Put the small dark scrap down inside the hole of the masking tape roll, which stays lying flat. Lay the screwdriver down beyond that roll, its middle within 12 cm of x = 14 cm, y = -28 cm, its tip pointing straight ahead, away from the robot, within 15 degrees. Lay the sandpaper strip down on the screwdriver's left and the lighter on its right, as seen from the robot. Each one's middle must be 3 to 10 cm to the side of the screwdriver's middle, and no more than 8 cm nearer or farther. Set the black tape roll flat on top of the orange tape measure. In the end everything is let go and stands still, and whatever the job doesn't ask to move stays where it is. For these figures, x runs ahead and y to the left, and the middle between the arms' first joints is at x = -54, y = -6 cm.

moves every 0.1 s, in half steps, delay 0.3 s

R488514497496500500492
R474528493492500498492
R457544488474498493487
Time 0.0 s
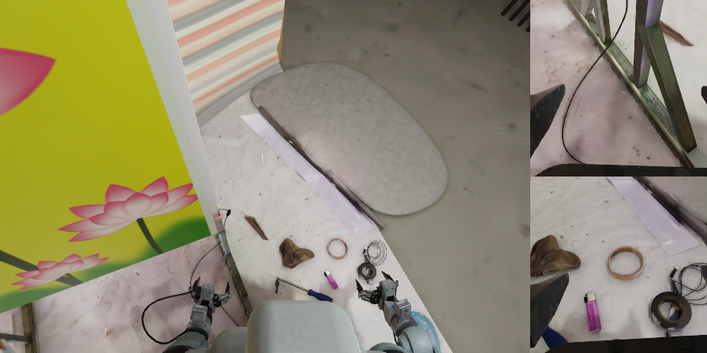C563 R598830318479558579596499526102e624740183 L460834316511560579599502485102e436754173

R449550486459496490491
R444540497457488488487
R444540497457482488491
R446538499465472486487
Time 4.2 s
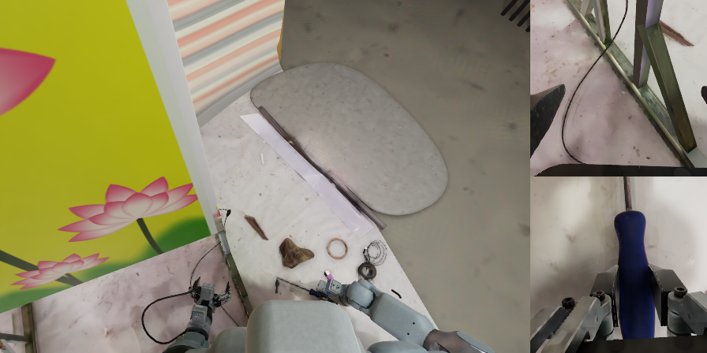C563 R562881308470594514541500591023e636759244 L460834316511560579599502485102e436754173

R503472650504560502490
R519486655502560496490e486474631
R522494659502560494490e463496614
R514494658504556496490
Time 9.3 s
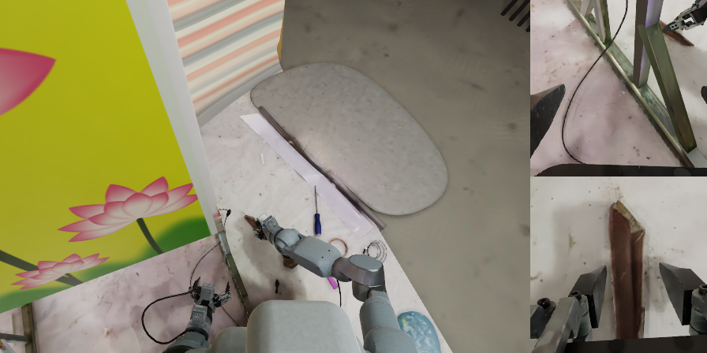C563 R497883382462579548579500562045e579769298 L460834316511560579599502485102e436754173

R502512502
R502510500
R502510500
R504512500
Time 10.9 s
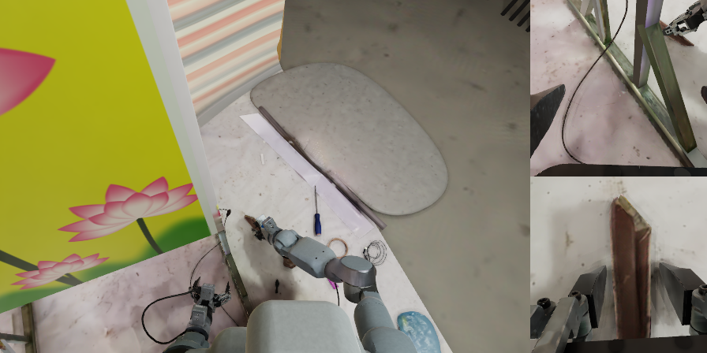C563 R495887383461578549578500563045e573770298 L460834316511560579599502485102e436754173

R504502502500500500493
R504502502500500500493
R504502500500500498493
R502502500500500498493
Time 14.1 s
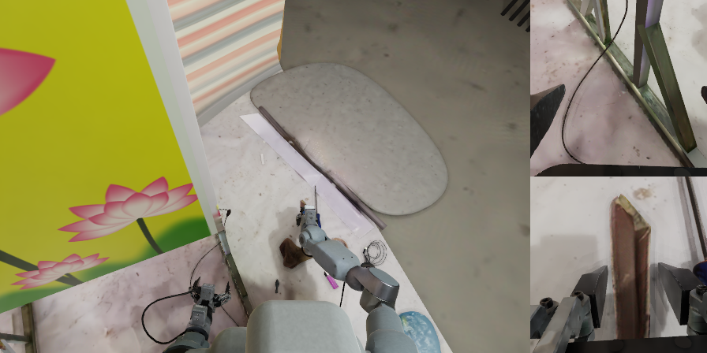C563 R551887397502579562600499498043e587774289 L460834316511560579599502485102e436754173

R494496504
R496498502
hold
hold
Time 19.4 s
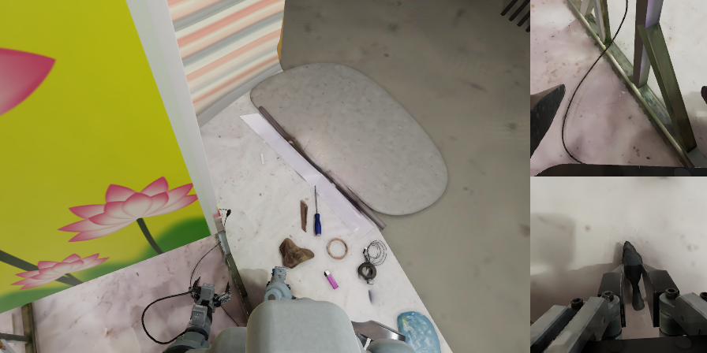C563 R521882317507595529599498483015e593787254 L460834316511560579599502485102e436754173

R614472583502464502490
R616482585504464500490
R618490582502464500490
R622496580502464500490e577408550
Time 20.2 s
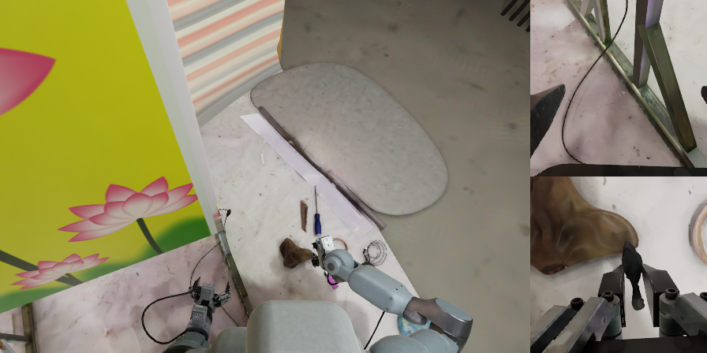C563 R562870345490595530596501528015e628761266 L460834316511560579599502485102e436754173

R562552537500490498490
R525552515e480504533
R494532500e485502523
R494510498
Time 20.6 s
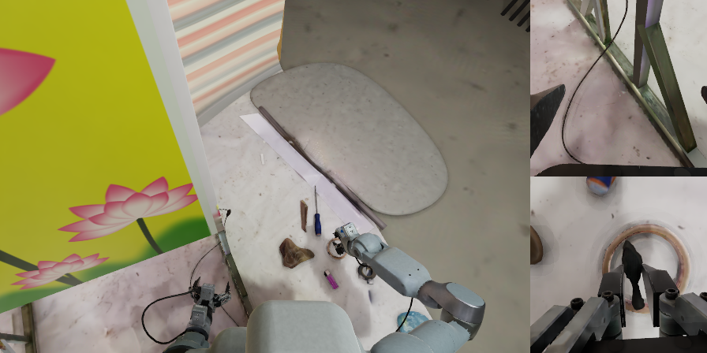C563 R584876358487595528589499546015e632752274 L460834316511560579599502485102e436754173

R492498502
R490498502
R490498502
R490498502
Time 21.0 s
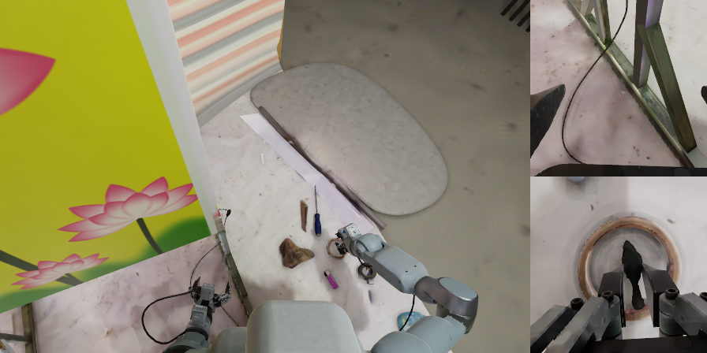C563 R586882359487595528589499546015e630752277 L460834316511560579599502485102e436754173

R490500500
R492500500
hold
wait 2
R500514500
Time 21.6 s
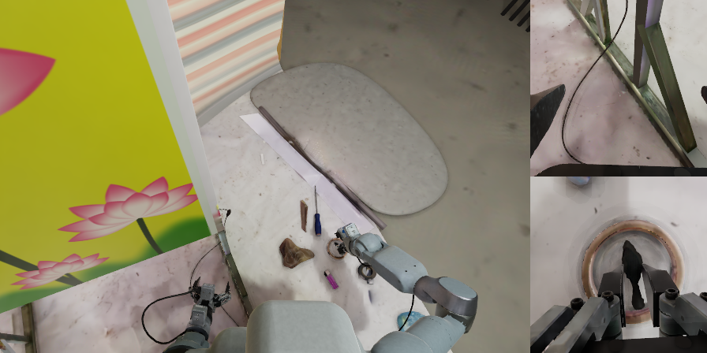C563 R585882359486595528589499546015e630752278 L460834316511560579599502485102e436754173

R500528502
R504532498
R508530496
R508518496500500498514
R506508496500500498514e499490514
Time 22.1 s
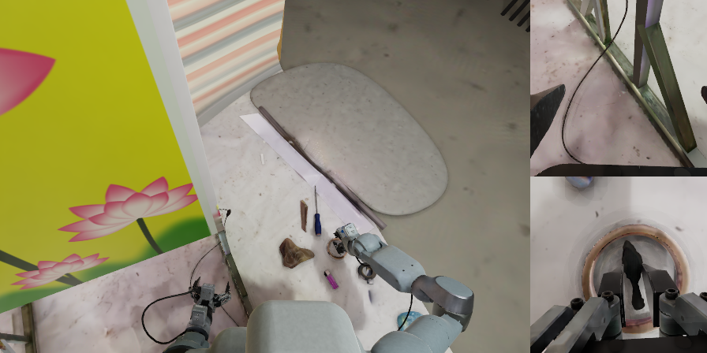C563 R584884360485595528589500546015e628754279 L460834316511560579599502485102e436754173

R504504496500500498511e501488512
R506500500
hold
hold
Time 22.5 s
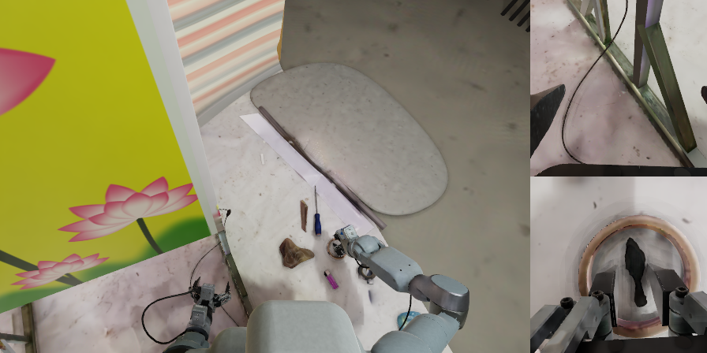C563 R584887359486595528589500546026e627754280 L460834316511560579599502485102e436754173

hold
hold
hold
hold
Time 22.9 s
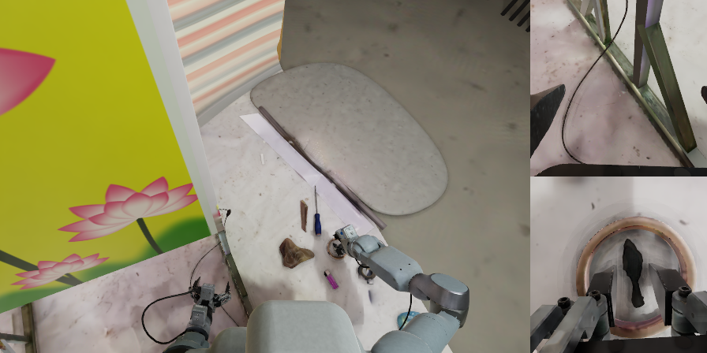C563 R585887359486595528588499547027e628753280 L460834316511560579599502485102e436754173

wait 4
R500482500
R500464500
R495438486
R486420469
R473434429502500504509
R461454400504498506509
R458488372502498506511e537472444
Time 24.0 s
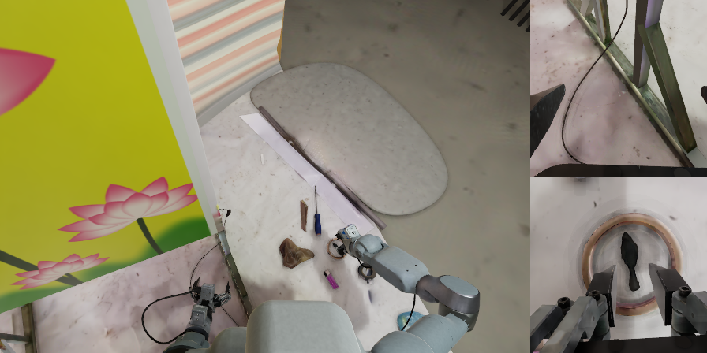C563 R586879356488595528589498546027e632749277 L460834316511560579599502485102e436754173

R460504368502498506507e528482451
R464530384500498504508
R473548403498498504506
R483550447
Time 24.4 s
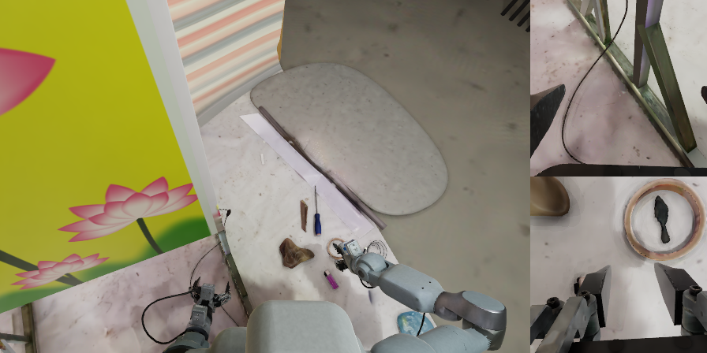C563 R581871338486594532589498545038e641743267 L460834316511560579599502485102e436754173

R493546478
R498526498
R500512498
R498504498
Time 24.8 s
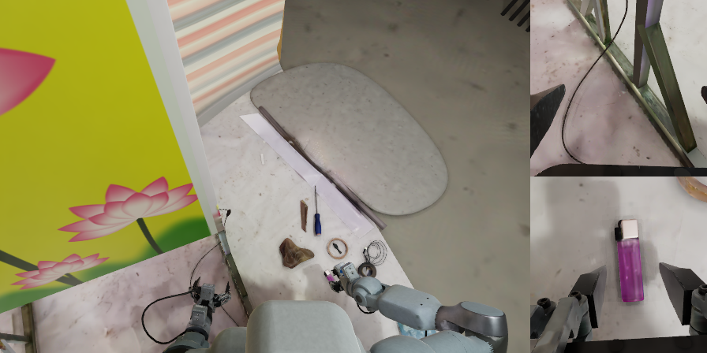C563 R577879323483593531589500546045e642745262 L460834316511560579599502485102e436754173

R496502498
R496502498
R496502498
R496502498
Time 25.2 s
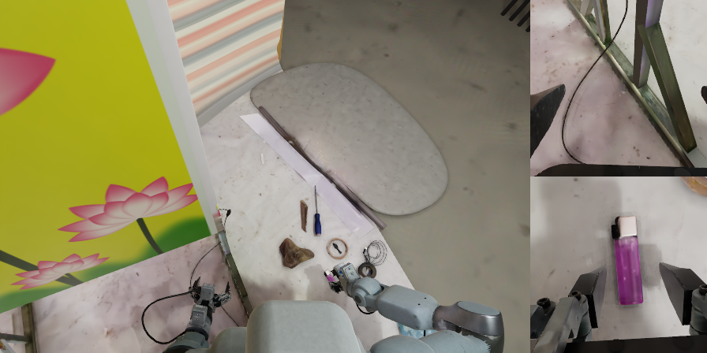C563 R577881323484594531589500546045e641746263 L460834316511560579599502485102e436754173

hold
hold
hold
hold
R500512500502498498500
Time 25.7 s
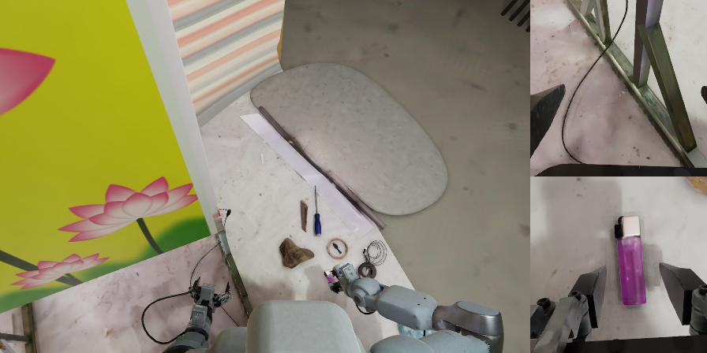C563 R577882323483594531589500546045e640747263 L460834316511560579599502485102e436754173

R500526498502496498500
R502530496
R506526498
R504514500500500500460
R502506498498500500460
R502502498500500500466
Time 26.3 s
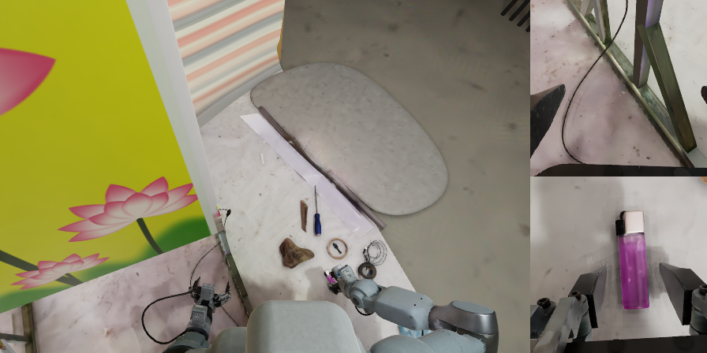C563 R577886323484593532588499548045e639749263 L460834316511560579599502485102e436754173

R502500500500500500479
R502500500500500500479
R502500500500500500479
hold
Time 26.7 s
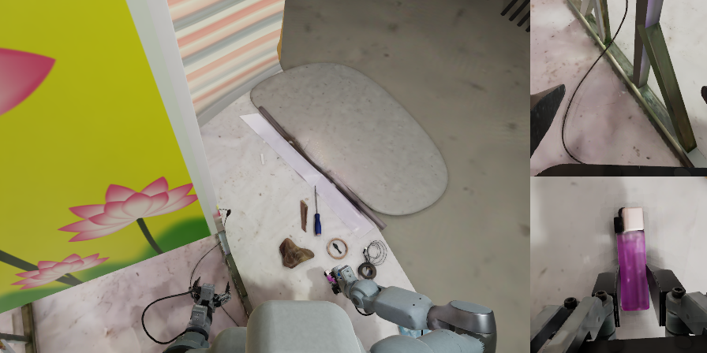C563 R577887323483593532588499548021e639749264 L460834316511560579599502485102e436754173

R502480500
R502460500
R502434532500504500490
R497416562502506500490
R499426608504516502490
R502450628504524502490
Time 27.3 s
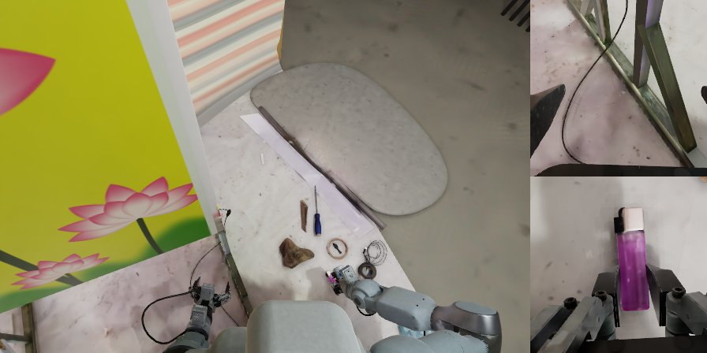C563 R578883322484594530588500547022e640747263 L460834316511560579599502485102e436754173

R505472644504526500490
R507484644504528500490
R511492644504530500490
R513496642502530498490
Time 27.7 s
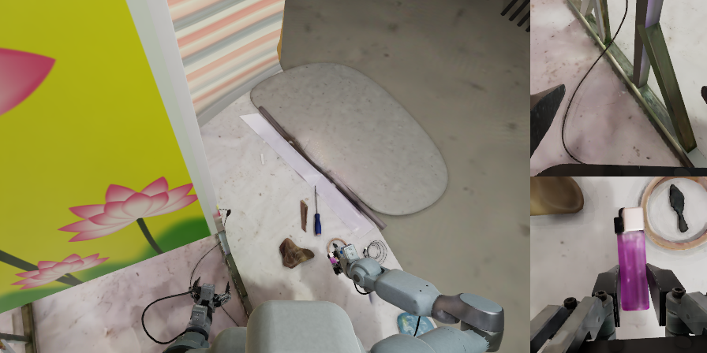C563 R578872341487594532593500536022e639745268 L460834316511560579599502485102e436754173

R515502641502528498490
R515508641504528500490
R518532627502528498490
R515552611502526498490
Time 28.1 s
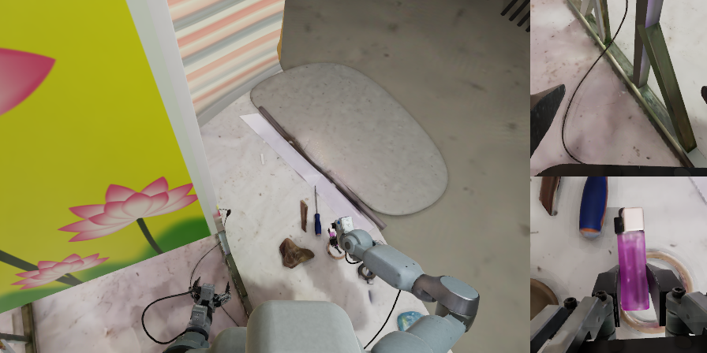C563 R579871367494594534599500517022e628752280 L460834316511560579599502485102e436754173

R513560569500516498490
R520560533500508498490
R523548511
R514532501
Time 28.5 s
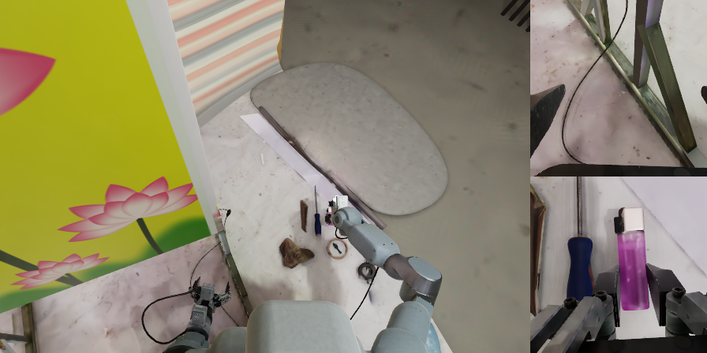C563 R578878390499593536600500501022e610759293 L460834316511560579599502485102e436754173

R506516500500502498516
R502506498500500500516e496492510
R500502500500500500513e502490508
R506498504
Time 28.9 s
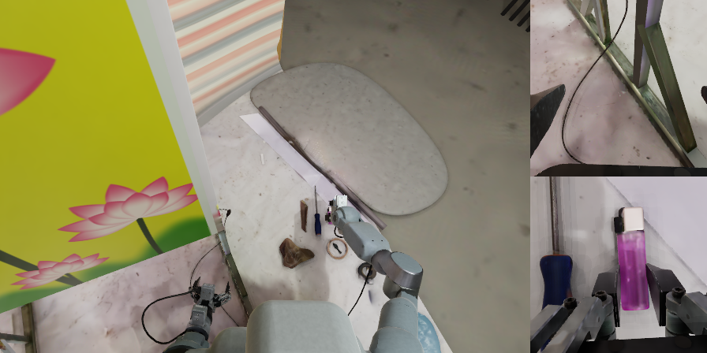C563 R581886393501593536600500498022e601762297 L460834316511560579599502485102e436754173

R504496504
R500498502
hold
hold
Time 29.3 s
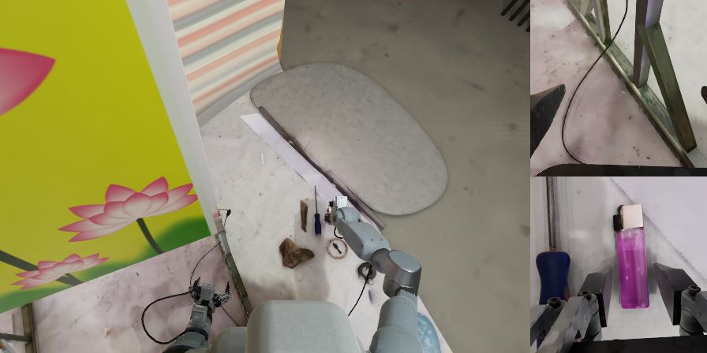C563 R581887393501593535600500498035e601761298 L460834316511560579599502485102e436754173

hold
R502480500
R502460500
R511434481
R516418459
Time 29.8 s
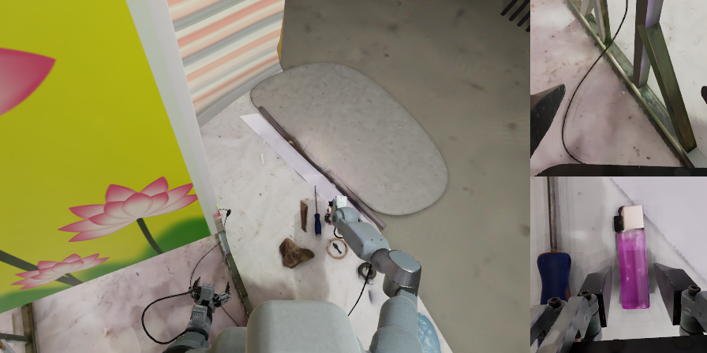C563 R581887392501594535600499498035e602760297 L460834316511560579599502485102e436754173

R532434424498498502516
R535458396494496502516
R544482380492496502525e587456434
R548492382492498502517e577454436
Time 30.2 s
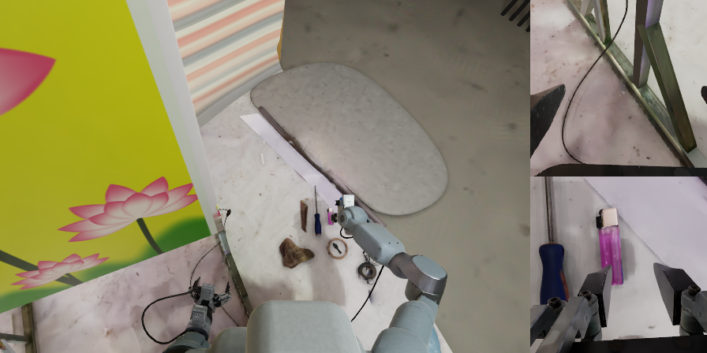C563 R587874387503593536600498497038e617755291 L460834316511560579599502485102e436754173

R552500381492498500525
R552502379492498500518
R552510377492498502526
R554516379494498502518
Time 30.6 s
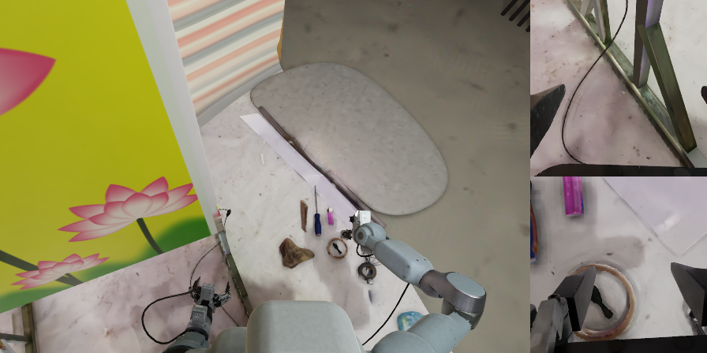C563 R598870365502595531600499497065e634746278 L460834316511560579599502485102e436754173

R549532394494498500517
R542546406494498500509
R519550445496500500505
R515550471
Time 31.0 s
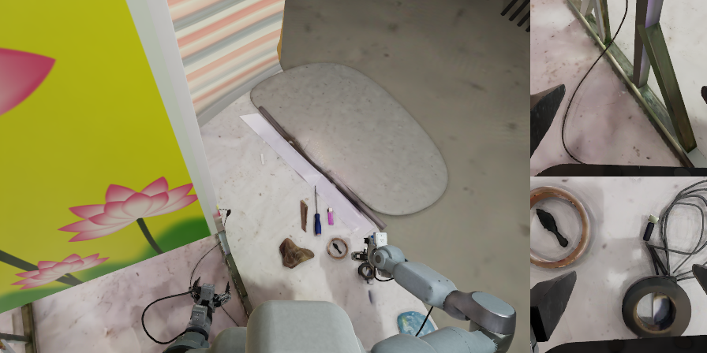C563 R610872343501596528600500498094e643739265 L460834316511560579599502485102e436754173

R500528496
R498510496
hold
hold
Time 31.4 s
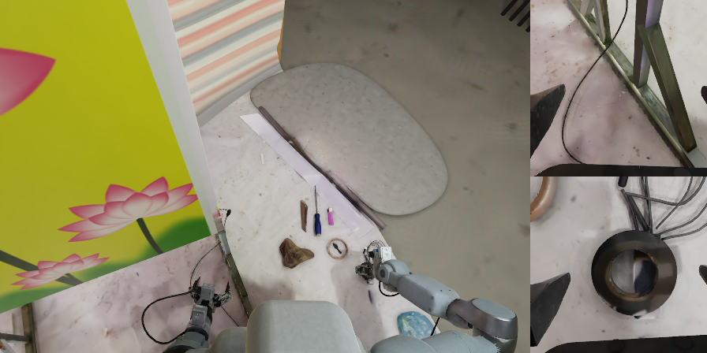C563 R614880333501597526600499498100e644740262 L460834316511560579599502485102e436754173

hold
R500510498
R502520498
R502522498
R500520498
R500512498500500500460
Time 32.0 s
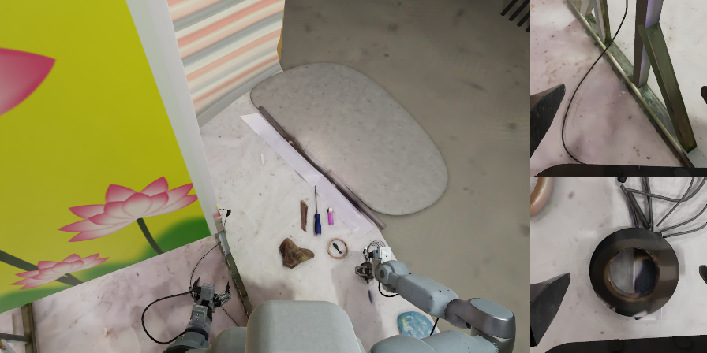C563 R614882333501597526600499498100e644741263 L460834316511560579599502485102e436754173

R498506498500498500460
R500504498500498500460
R500502498500500500460
R500502498500500500460
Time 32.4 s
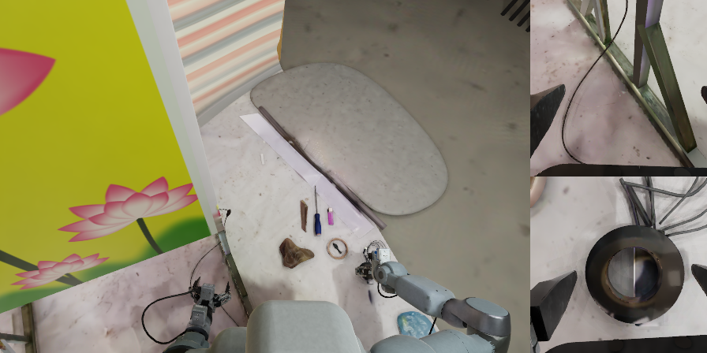C563 R615885333501597526600499498082e642742263 L460834316511560579599502485102e436754173

R500502498500500500460
R500482498
R500462498
R499432476
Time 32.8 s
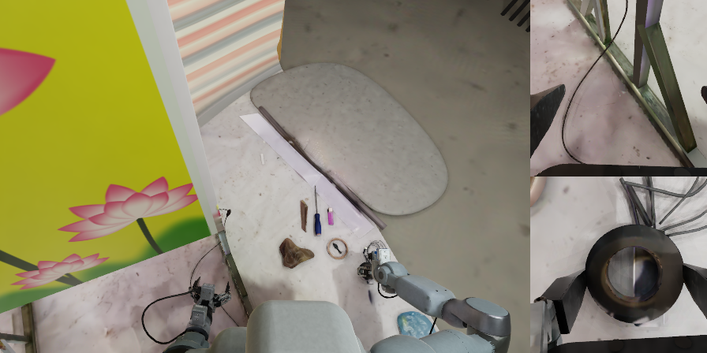C563 R615885333501597526600499499073e643742263 L460834316511560579599502485102e436754173

R494412458
R488428416
R481448389
R479478361
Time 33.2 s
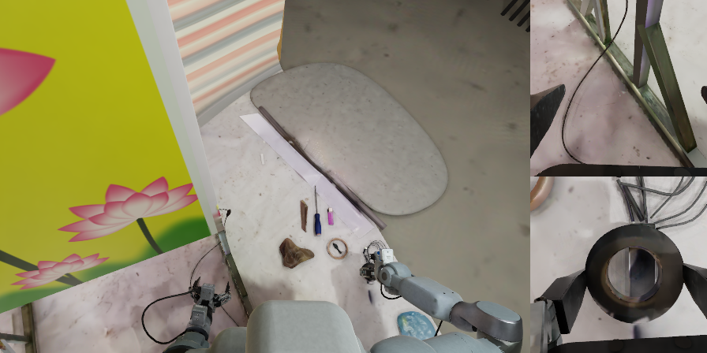C563 R615876329502597526600499498073e646736259 L460834316511560579599502485102e436754173

R483490359
R483498357
R487500356e508468460
R487502354e506474466
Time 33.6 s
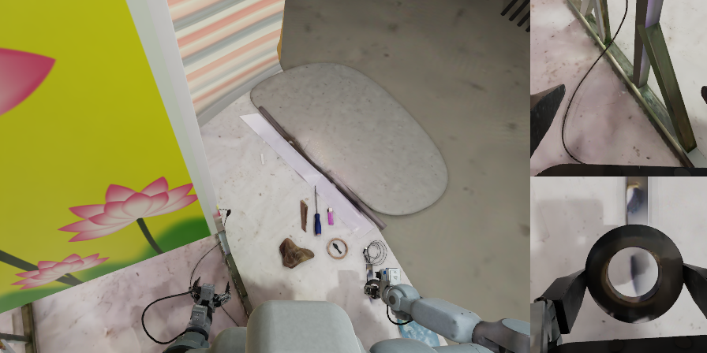C563 R614866308501596527600499498073e652723248 L460834316511560579599502485102e436754173

R489502356
R489502356
R489502352
R491502354
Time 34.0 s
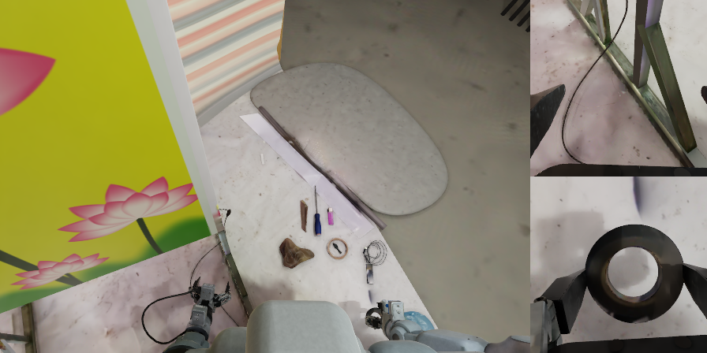C563 R612866282501596527600499499073e654717242 L460834316511560579599502485102e436754173

R493504354
R491512364
R492518374
R496526416
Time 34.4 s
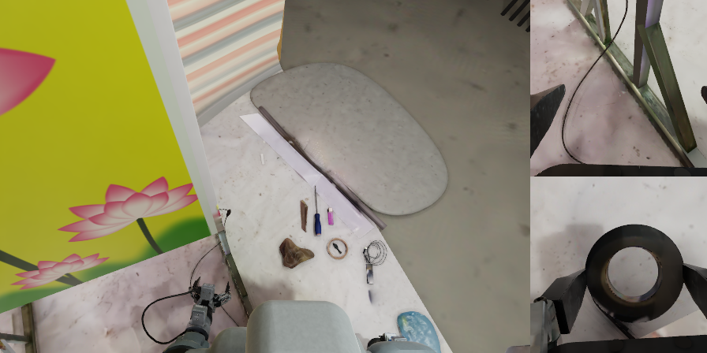C563 R610866255501596528600499499073e654717239 L460834316511560579599502485102e436754173

R499532448e493534480
R501520484e495518482
R502508494
hold
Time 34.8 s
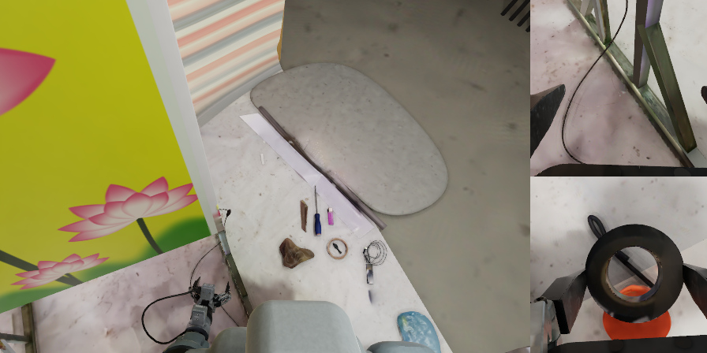C563 R608870235501597526600500499073e653722237 L460834316511560579599502485102e436754173

hold
hold
hold
R499502484
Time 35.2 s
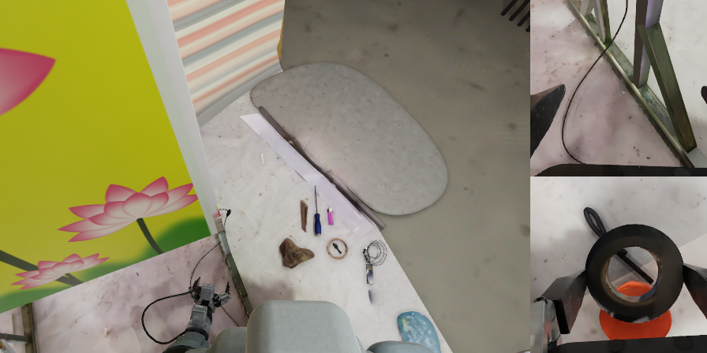C563 R609872233501597526600499499073e652725235 L460834316511560579599502485102e436754173

R500504468
R501512446
R503516434
R503524442
R504528454
R503524478
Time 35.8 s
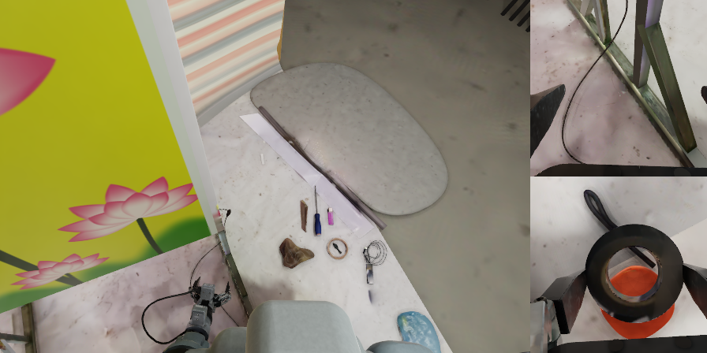C563 R608873227500596527600500499073e651727234 L460834316511560579599502485102e436754173

R504520490e495510480
R504510498500500500521e497502480
R504504500502500500521
R502500498500500500518
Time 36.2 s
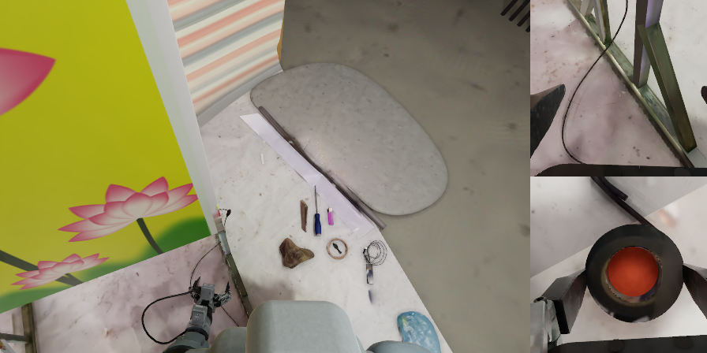C563 R608878220501597526600500499073e650733232 L460834316511560579599502485102e436754173

R500500500500500500506
hold
hold
R500482502
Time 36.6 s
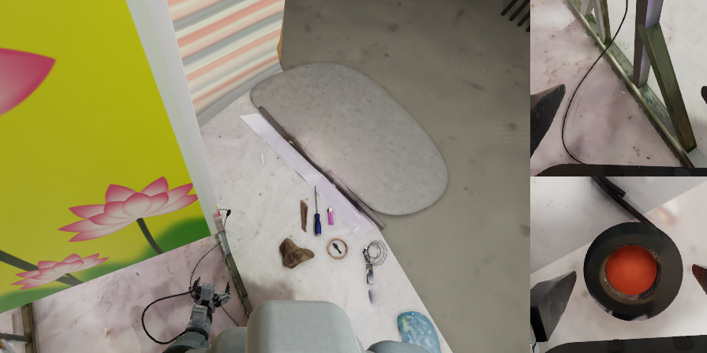C563 R609879219501597526600500499092e649733230 L460834316511560579599502485102e436754173

R500462502
R502432506
R500412508
R499404516
R495406522
